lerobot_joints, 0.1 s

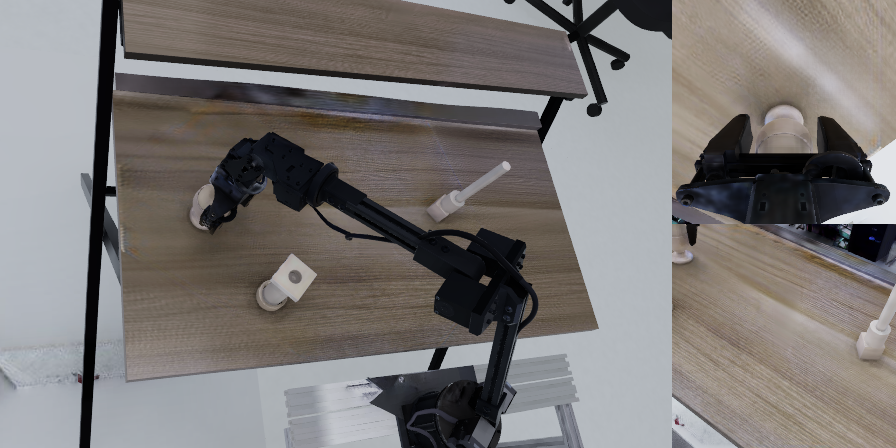R joints 40 34 -12 1 67 0, 316 269 60, 1 1 -100, -64 77 0, 51. Camera 15 501 779, 32 -45 -83, -19 -89 41
{"j1.pos": 40.0, "j2.pos": 34.3, "j3.pos": -12.2, "j4.pos": 0.8, "j5.pos": 67.1, "j6.pos": -0.1, "grip.pos": 99}

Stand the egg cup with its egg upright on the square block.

{"j1.pos": 40.1, "j2.pos": 38.6, "j3.pos": -19.2, "j4.pos": 0.8, "j5.pos": 71.2, "j6.pos": -0.5, "grip.pos": 100}
